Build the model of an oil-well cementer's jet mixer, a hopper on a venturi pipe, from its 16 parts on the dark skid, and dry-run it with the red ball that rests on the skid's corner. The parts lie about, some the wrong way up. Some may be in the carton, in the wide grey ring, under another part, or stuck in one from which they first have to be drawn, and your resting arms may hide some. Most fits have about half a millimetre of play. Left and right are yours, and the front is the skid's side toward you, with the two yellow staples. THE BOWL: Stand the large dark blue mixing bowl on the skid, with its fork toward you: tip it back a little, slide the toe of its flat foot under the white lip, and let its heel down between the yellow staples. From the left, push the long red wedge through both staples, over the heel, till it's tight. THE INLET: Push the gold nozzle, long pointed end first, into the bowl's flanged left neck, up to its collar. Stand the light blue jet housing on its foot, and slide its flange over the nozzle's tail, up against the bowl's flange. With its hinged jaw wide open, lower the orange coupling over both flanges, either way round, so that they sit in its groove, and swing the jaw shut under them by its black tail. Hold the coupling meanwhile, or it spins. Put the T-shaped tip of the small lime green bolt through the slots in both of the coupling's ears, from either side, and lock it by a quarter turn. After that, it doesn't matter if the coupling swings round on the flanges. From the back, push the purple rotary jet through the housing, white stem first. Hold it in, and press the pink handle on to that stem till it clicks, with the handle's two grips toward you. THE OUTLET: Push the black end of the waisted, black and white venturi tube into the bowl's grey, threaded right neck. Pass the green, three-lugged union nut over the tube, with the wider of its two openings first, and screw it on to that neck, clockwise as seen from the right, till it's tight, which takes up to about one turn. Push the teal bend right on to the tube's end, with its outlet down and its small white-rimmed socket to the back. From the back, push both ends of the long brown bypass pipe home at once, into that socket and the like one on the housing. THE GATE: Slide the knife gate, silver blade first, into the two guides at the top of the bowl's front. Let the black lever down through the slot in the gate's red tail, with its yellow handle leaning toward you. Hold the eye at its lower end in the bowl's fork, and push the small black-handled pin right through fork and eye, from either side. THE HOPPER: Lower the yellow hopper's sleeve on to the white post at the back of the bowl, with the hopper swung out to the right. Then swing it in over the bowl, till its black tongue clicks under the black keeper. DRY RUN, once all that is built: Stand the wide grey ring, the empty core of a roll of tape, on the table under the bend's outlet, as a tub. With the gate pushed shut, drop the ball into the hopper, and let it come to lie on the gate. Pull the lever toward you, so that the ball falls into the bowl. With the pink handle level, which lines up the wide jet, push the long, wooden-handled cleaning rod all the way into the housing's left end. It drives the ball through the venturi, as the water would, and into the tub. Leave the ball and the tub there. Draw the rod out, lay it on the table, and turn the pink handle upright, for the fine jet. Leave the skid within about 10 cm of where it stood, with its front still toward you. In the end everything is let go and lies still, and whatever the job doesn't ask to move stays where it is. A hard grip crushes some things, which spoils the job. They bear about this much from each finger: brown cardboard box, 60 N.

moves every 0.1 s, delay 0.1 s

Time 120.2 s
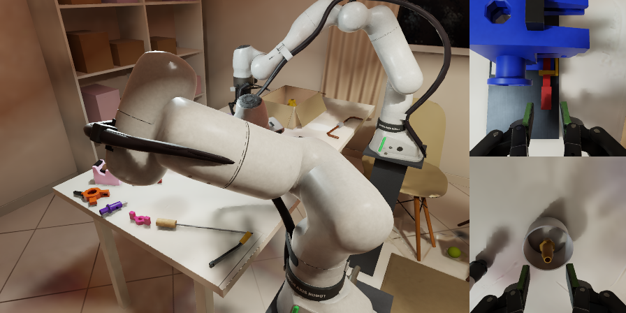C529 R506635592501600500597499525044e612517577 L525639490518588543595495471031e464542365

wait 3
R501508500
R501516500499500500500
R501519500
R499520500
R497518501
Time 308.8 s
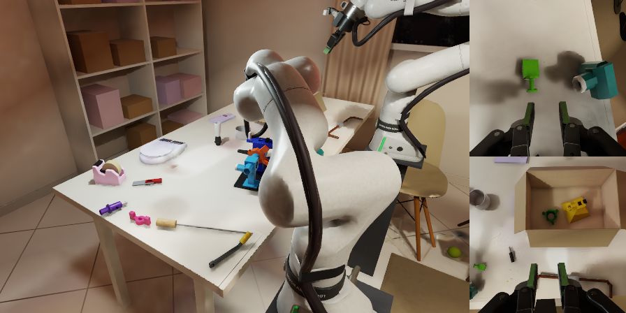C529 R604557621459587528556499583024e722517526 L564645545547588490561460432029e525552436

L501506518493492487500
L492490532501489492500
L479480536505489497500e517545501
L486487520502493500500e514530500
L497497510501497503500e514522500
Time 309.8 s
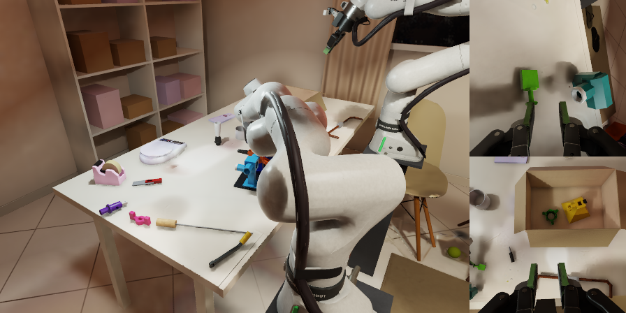C529 R604557621459587528556499583024e722517526 L566648548559579485557446438029e534578440

L494498500
L497498499
L500498499
L501499498
hold
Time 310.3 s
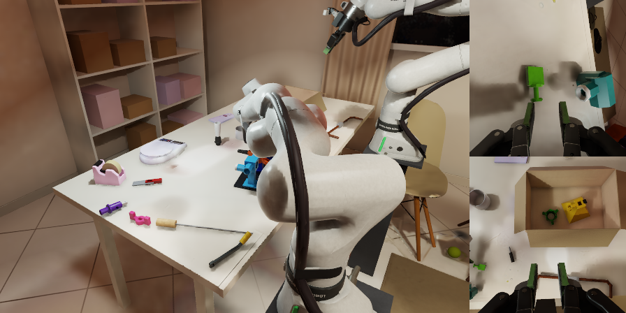C529 R604557621459587528556499583024e722517526 L564648549559580486559446439029e534579440

hold
hold
hold
hold
hold
L500498499
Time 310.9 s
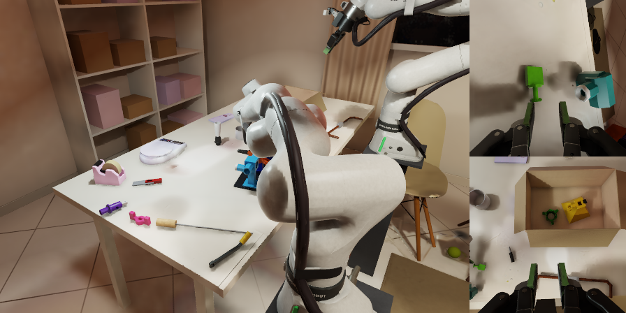C529 R604557621459587528556499583024e722517525 L564648548560579486558445440029e533579440

L500497500
L500498501
L499499501
hold
L500501502e499504500
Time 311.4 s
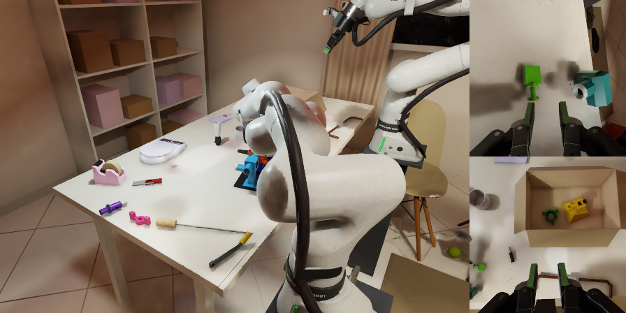C529 R604557621459587528556499583024e722517525 L564647548559579485558445440029e533578440

L500502502e500506500
L501502501
L504500500501503501500
L507499499501504501500
L507498498501504500500
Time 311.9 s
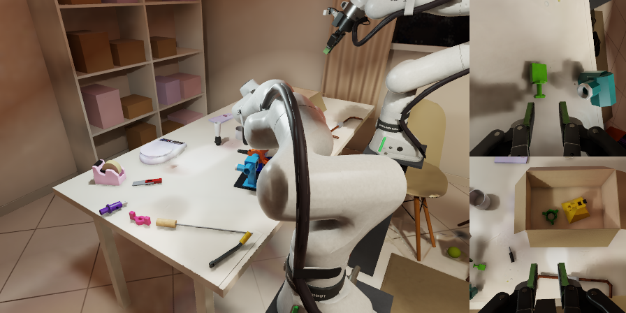C529 R604557620459587528556499583024e722517525 L563648549560579487560445442029e532577440

L507499498501504500500
L506499498501504500500
L505499499501503500500
L503500500
L501502501
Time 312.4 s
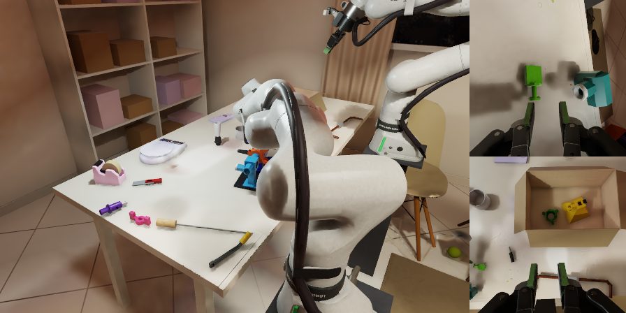C529 R604557620459587528556499583024e722517525 L564647548560579486559445441029e533577440

L499504501
L498505501
L498505500
L499503500
hold
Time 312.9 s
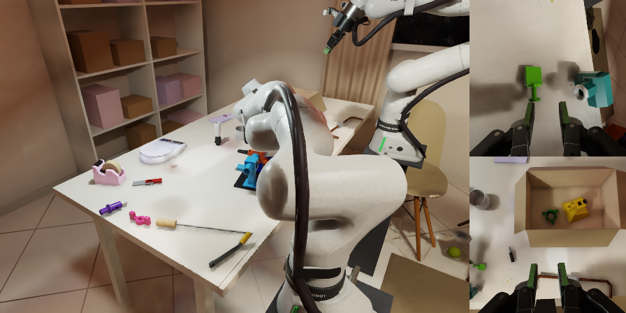C529 R604557620459587528556499583024e722517525 L564648548560579486558445440029e533578440

hold
L501498500
hold
hold
hold
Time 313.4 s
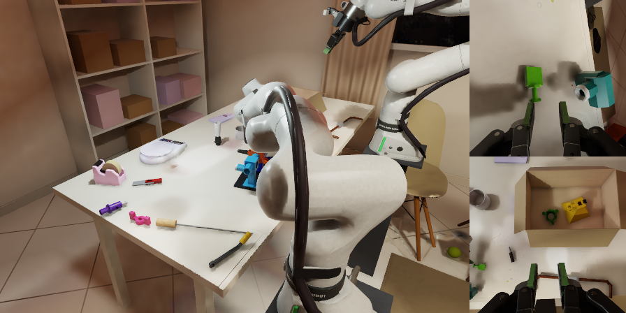C529 R604557620459587528556499583024e722517525 L565648548559579486558446439029e534578440

hold
L501498499498497500500
L501497494497494501500
L501497491497493502500e497427499
L502493484495487503500e498400494
L501490481494488502500e498405493
L500490480497493508500e506417492
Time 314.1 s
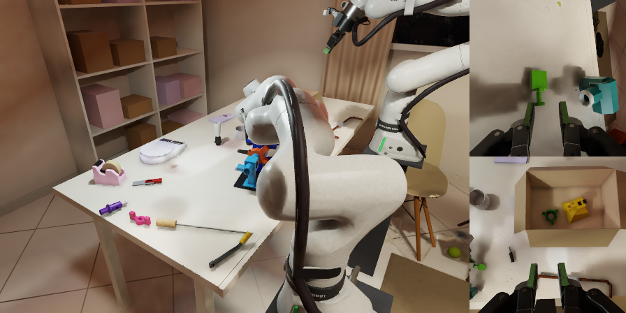C529 R604557621459587528556499583024e722517525 L565648550559580489562447442029e534571440

L498497481500499514500
L497500489504503519500
L497500495507506522500
L496500499508507523500
L494499502509508524500
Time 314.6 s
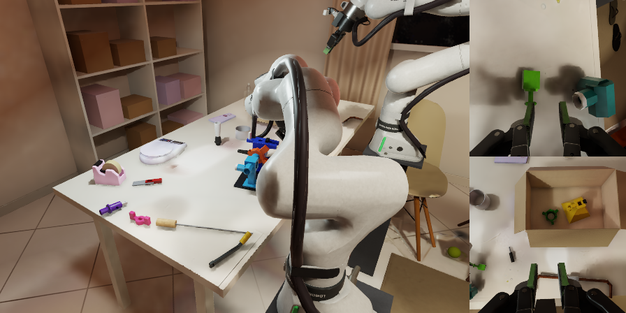C529 R604557621459587528556499583024e722517525 L568647548545589491568459439029e539556439

L491499503509507524500
L490498504510507523500
L489498502507504517500
L489497502507504517500
L488497503508504518500
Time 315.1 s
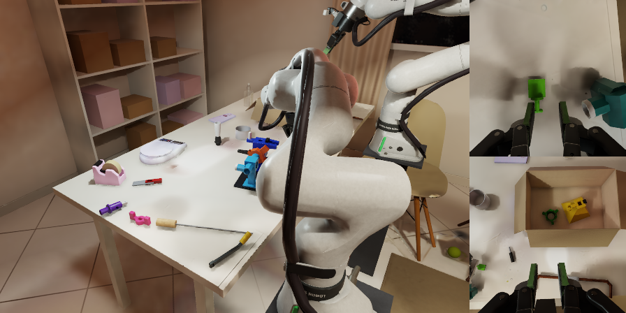C529 R604557621459587528556499583024e722517525 L569647551521598497567484427029e548551438

L488496502507503515500
L490495499504501510500
L489495497502499506500
L486495497502497504500
L486495497501497503500
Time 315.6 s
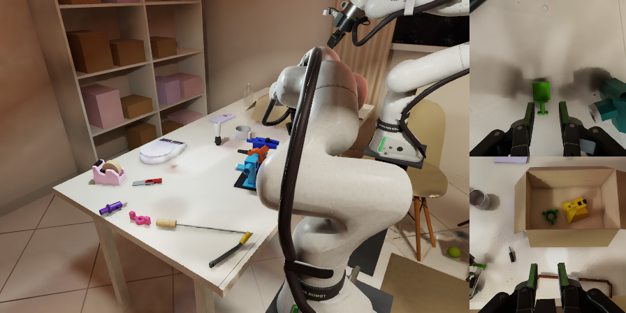C529 R604557621459587528556499583024e722517525 L569648553508600502563496423029e553550437

L488495496501497502500
L492497494500497502500
L495501492
L498505492
L500507493
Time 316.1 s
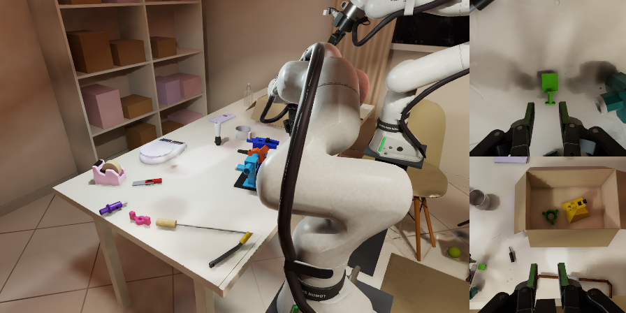C529 R604557621459587528556499583024e722517525 L566645553506600504565499424029e553547436

L500506497
L500504499
hold
L500499502
L501499503
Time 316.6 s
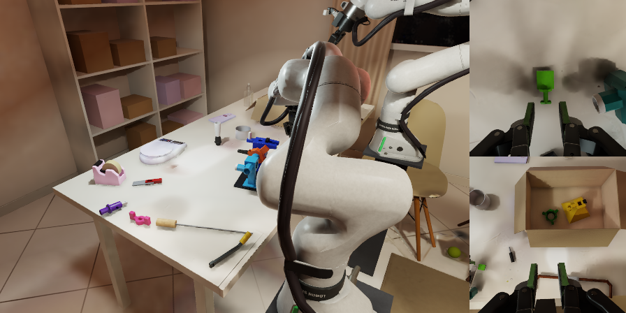C529 R604557621459587528556499583024e722517525 L566647552505600503566498425029e553546436

L501499502
L501499502
L501499502
L501499502
L501500502
L501500502
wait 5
L501506501
L501510501
L501513501500501499500
L502515501
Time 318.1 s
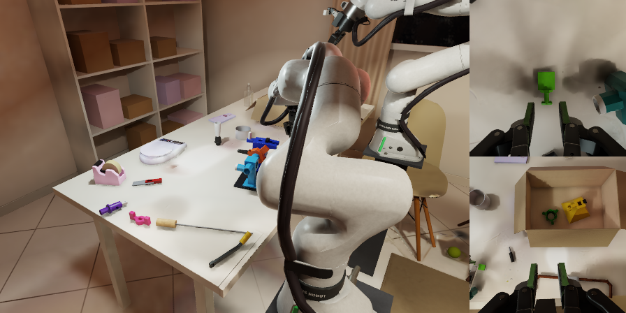C529 R604557620459587528556499583024e722517525 L566647552505600503566499425029e553546436

L502515503
L503515504
L503511505
L503510505
L504510505
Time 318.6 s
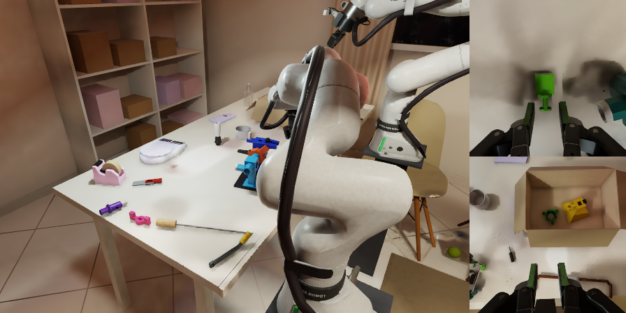C529 R604557620459587528556499583024e722517525 L566652551505600502566498425029e554549436

L504508505
L504508505
L504508505
L504508505
L504508504
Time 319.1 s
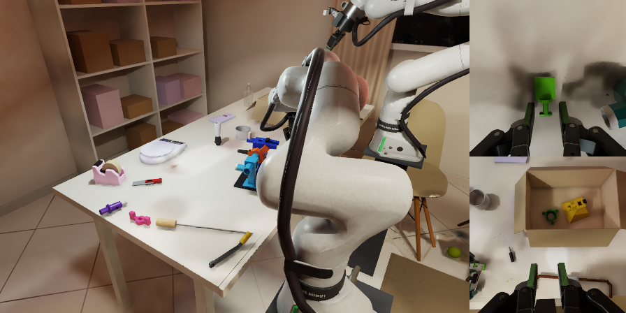C529 R604557620459587528556499583024e722517525 L566654551505600502566498425029e554551437

L504506504
L503505504
L503503504
L503502504
L503502504
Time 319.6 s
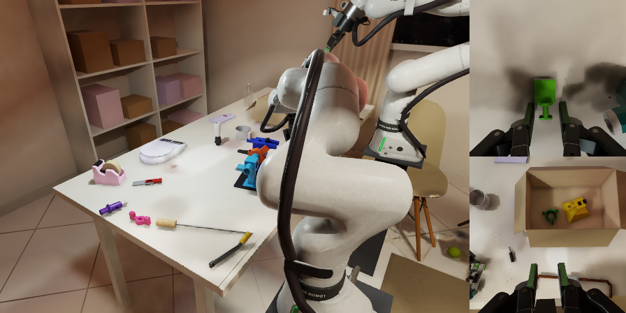C529 R604557620459587528556499583024e722517525 L566655551505600502566498424029e554551437

L503502504
L503502503
L502502502
hold
hold
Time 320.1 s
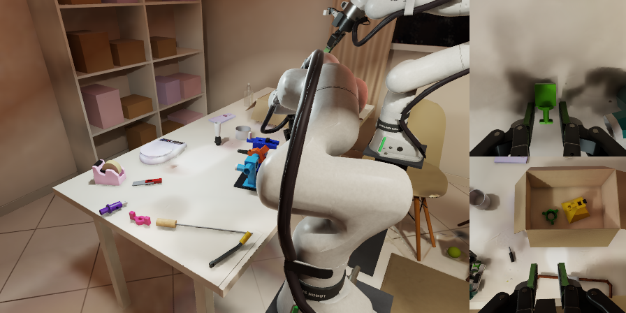C529 R604557620459587528556499583024e722517525 L567656552506600503566499425029e554552437

hold
hold
hold
hold
hold
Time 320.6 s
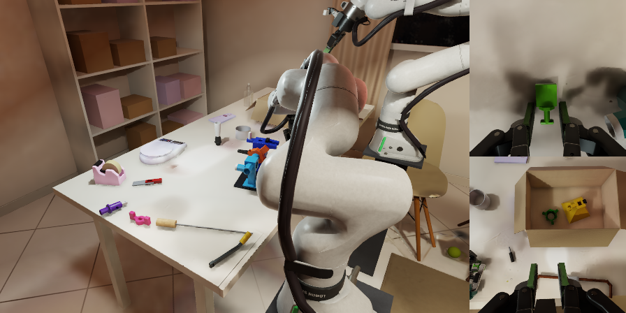C529 R604557620459587528556499583024e722517525 L567656552506600503565498424029e553552437

L499500499
L499499498
L499499498
L499499498
L499499498
L498499498
L499499498
L499499498
L499499498
L499499498
L499499498
L499499498
L500499498
L500499498
L500499498
L500499498
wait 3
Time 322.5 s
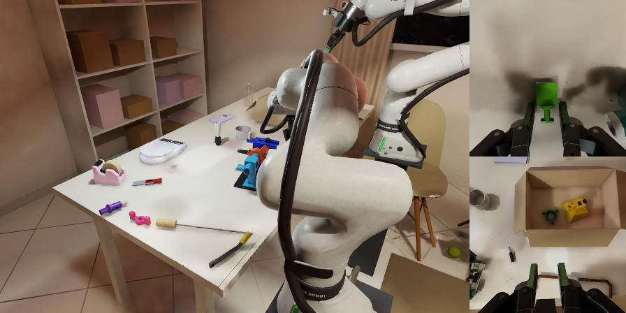C529 R604557620459587528556499583024e722517525 L566656552506600503565498424029e553552437

hold
hold
L501499500500501500470
L501500500500501500470
L500500500500500500473
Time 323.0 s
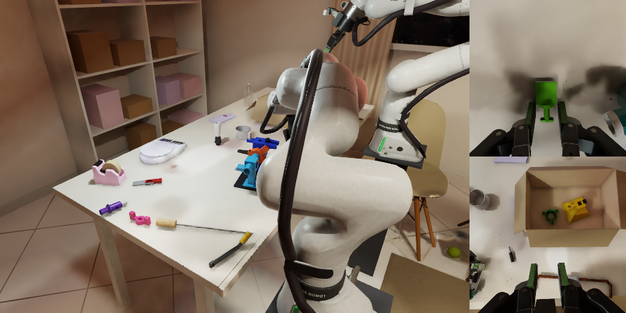C529 R604557620459587528556499583024e722517525 L566656552506600503565498424022e553551437

L500500500500500500483
L500500500500500500483
L500500500500500500483
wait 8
L500495500
L500491500
L500481500
L500473499
L500477498
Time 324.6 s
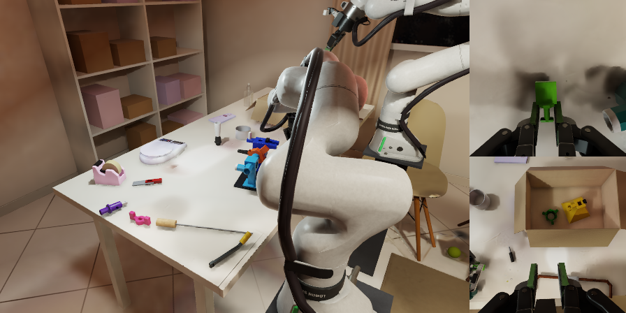C529 R604557620459587528556499583024e722517525 L567654553507600504565499424017e553550437

L499485495
L499494494
L499500494
L499501495
L499501496
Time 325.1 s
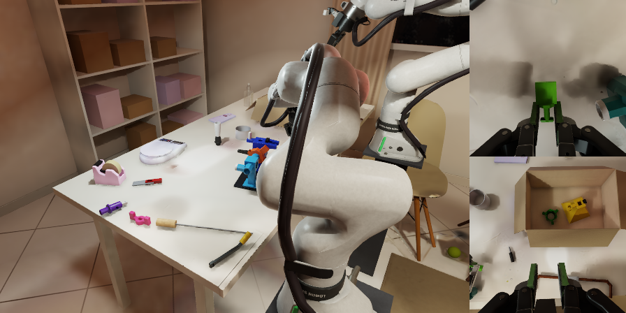C529 R604557620459587528556499583024e722517525 L567648553507600504565499424017e553547436

L499500497
L498499499
L498499500
L498499501
L498499501
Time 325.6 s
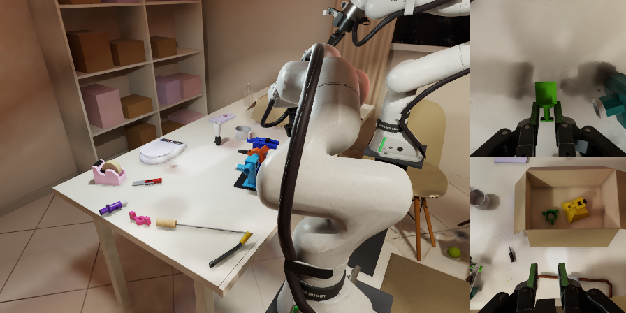C529 R604557620459587528556499583024e722517525 L567648552507600503565498424017e553547436

L498499501
L498500501
hold
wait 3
R494498489501494499500 L498486498502500494490
R488495478503489497500 L496471494503499489490
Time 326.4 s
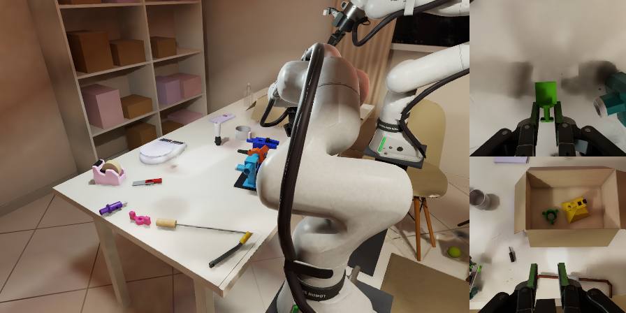C529 R604557620459587528556499583024e722517526 L566648552507600503565498424017e553546436

R484494470504485496500 L495462491504499484490
R480492463504481495500 L494454488505498481490
R480491460503479495500 L495451484505498479490
R481490462503480495500 L497455483505499479490
R480489461503479495500 L499455482506499479490
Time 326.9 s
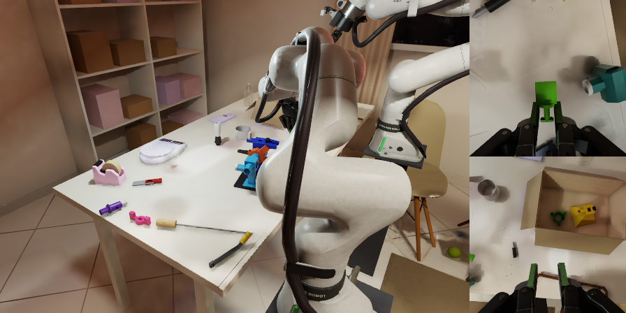C529 R599556611459587527542491590024e725518529 L563634551523597507565490425017e546535432

R480489461503479495500 L499455482507498479490
R481490462503479495500 L499457483507498480490
R480491461502479495500 L498456483506498480490
R479491460502479494500 L497455484506498480490
R478492461502479494500 L497457484506498481490
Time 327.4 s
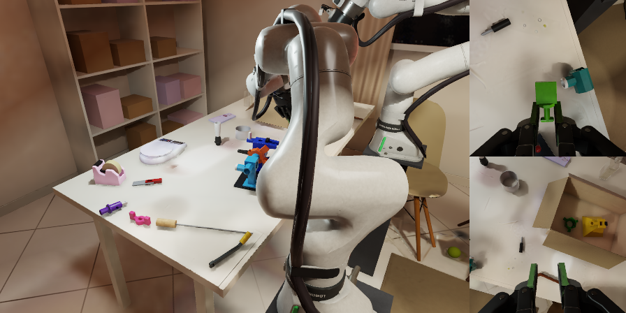C529 R592553599457587524521483596024e728518535 L561617546545588513563479425017e537522424

R475493458502478494500 L494457480506498480490
R473494455502476494500 L491458476506498478490
R476496461501479494500 L492466477505498481490
R476497461501479494500 L486477470505498481490
R476497460501479494500 L482486465505498481490
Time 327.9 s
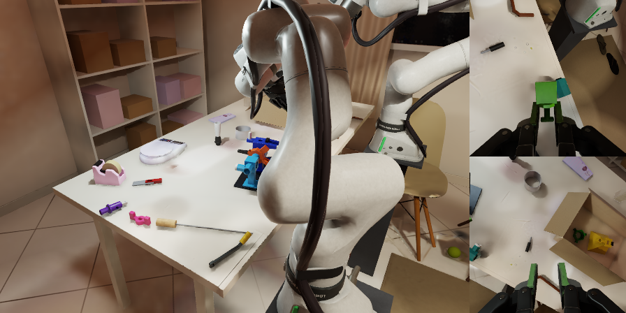C529 R585552586456588521498476597024e729516542 L558603541565574519558469424017e530514417

R476497461501480495500 L482492464505498482490
R475497459501479495500 L478495461505498482490
R474497459502479496500 L477495460505498481490
R474497460501479496500 L478494462505497481490
R472497459502479497500 L477495461505497481490
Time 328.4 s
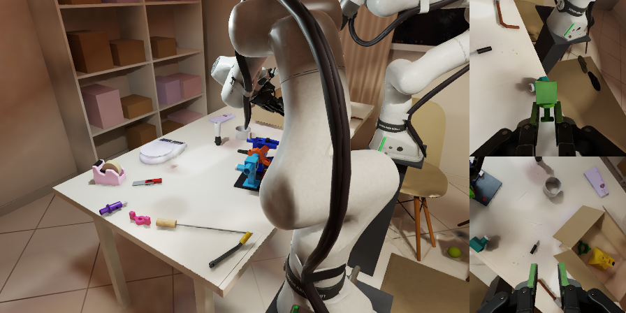C529 R579552574457589516476471593024e726511548 L550601528580556522550460423017e523509410

R471496458502478497500 L476495461505497481490
R471497459502479497500 L478495464505497482490
R471497458502478497500 L477495464505497481490
R470497457502478498500 L476495464505496481490
R471497459501479498500 L476495466505496482490
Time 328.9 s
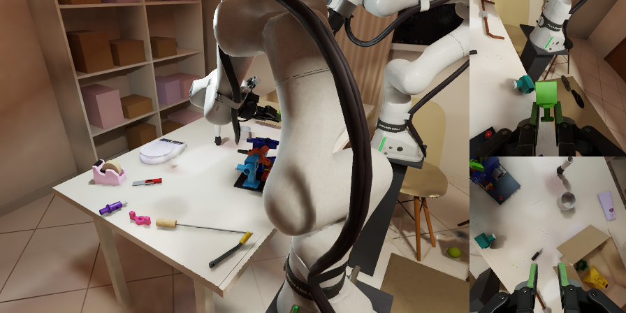C529 R573552561457589512455467583024e721506554 L540600513590535524540453421017e516508405

R470498455502478498500 L483497478504496487490
R468498453502476498500 L490498491502497493490
R472498459502479498500 L497499501501497496490
R471502457502478498500 L501499505501498498490
R470505456503477498500 L501499506501497498490
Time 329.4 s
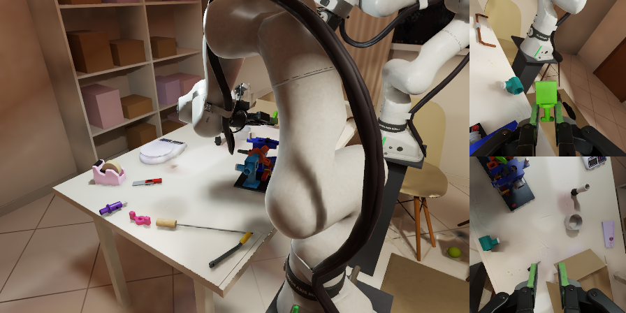C529 R565552548456590507436463567024e713501558 L535599505594524526535450420017e511508402

R474505462502480499500 L500500506501497499490
R474510461502479499500 L500501505
R473513460503477499500 L500502503
R477511466502481499500 L500503503
R476516464503480500500 L499503502
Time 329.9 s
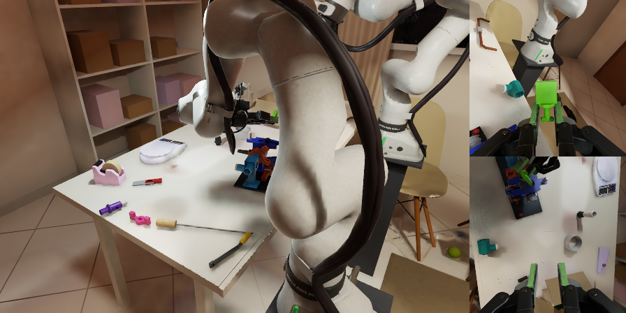C529 R558556537456590502422460548024e705496560 L535598506594522528535450421017e511508402

R475520463503478500500 L499503502
R478518467503481500500 L499502501
R477523466503480500500
R476526466504478501500
R478522470503481501500
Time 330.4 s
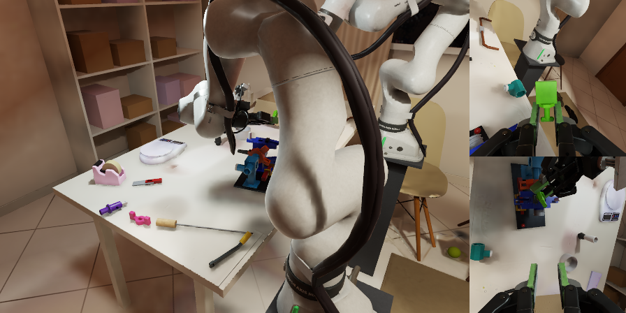C529 R553563526455589497414458528024e696493561 L535599506593523529536451421017e511508402

R478525469504480501500
R479524471504481501500
R480523472504481501500
R483517479502486501500
R484514481502487501500
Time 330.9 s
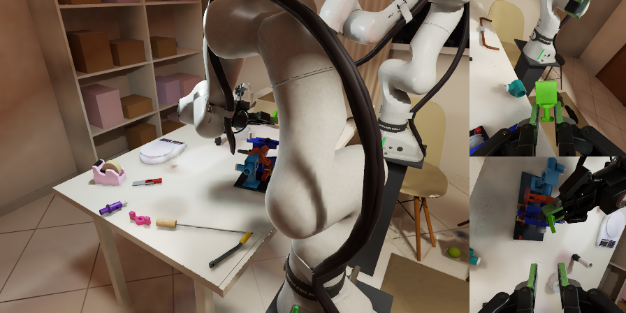C529 R548572517456589492410456507024e686490560 L535599506593523529536451421017e511508402

R484510483502489501500
R484509484502489501500
R485508485501490501500
R486508487501491501500
R487507488501492501500
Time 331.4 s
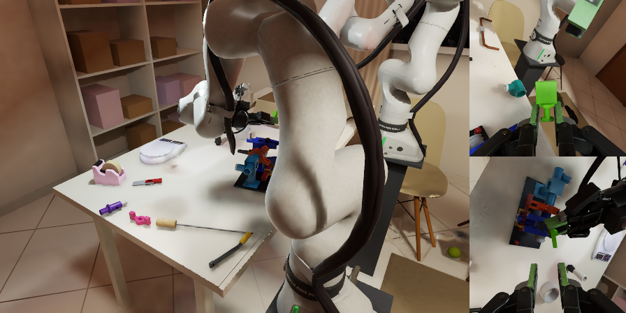C529 R546577512456589490411455495024e681490560 L535599506593522529536451421017e511508402

R487507488501493500500
R487506488501493500500
R487505489501493501500
R488504491500494501500
R490502493500496501500
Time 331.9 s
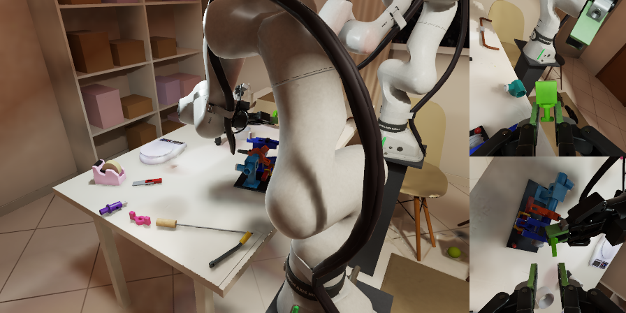C529 R544579510456589489411455490024e677489559 L535599506593522529536451421017e511508402

R491501494499497500500
R492500495
R492499495
R492500495
R493500495
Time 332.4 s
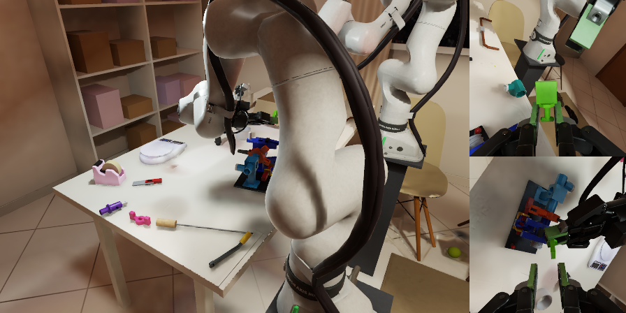C529 R543580509456589488412455488024e676489559 L535599506593522529536451421017e511508402

R495501496
R497501497
hold
hold
hold
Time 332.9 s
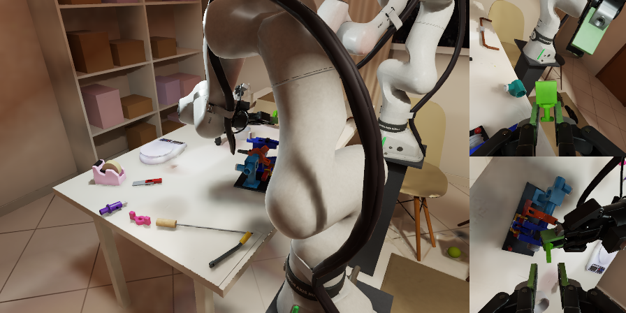C529 R541580508457589487412455486024e674489559 L535599506593522529536451421017e511508402

R502499500
R502499500
R502499500
R502499500
R502499501
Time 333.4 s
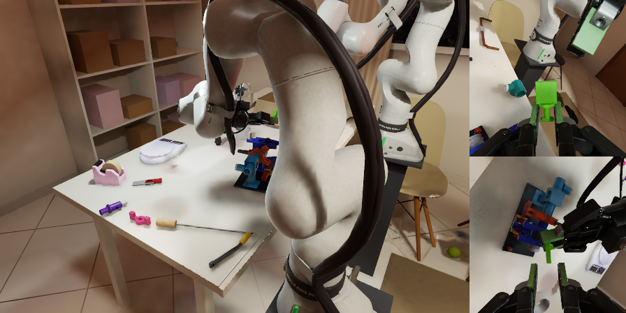C529 R541580508457589487412455487024e674489559 L535599506593522529536451421017e511508402

R502499501
R502499501
R502499501
R502499501
hold
hold
R502501501
R502501501
R502501501
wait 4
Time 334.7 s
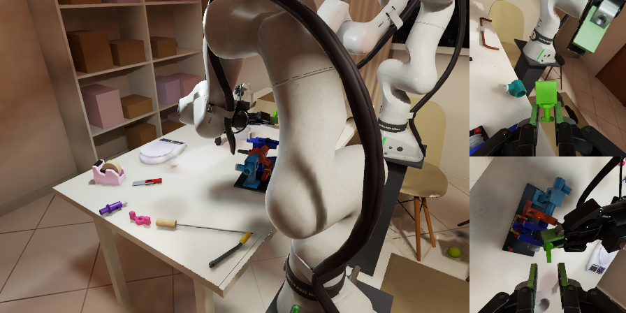C529 R542580508457589487412455487024e674489559 L535599506593522529536451421017e511508402

hold
R494511498502499500500
R490519496
R488521496503499500500
R484523496
R482522496
R481520497
R482517498
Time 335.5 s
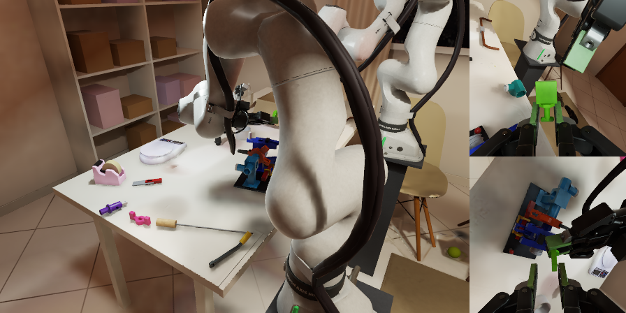C529 R541586507458590487411456484024e670489558 L535599506593522529536451421017e511508402

R483513498
R484511498
R484510497
R484510497
R483510497
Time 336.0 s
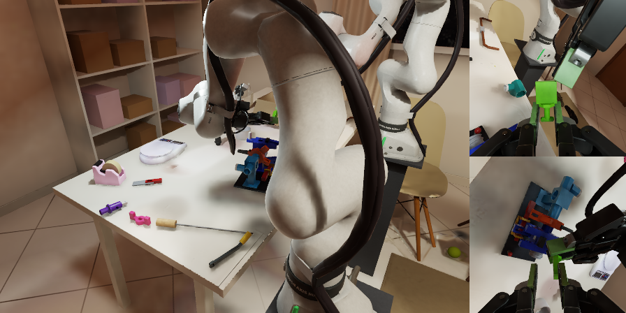C529 R539590507458590488412456484024e666489557 L535599506593522529536451421017e511508402

R484509497
R485508497
R486507497 L502498500
R487507497 L502497501
R487507497 L502497501
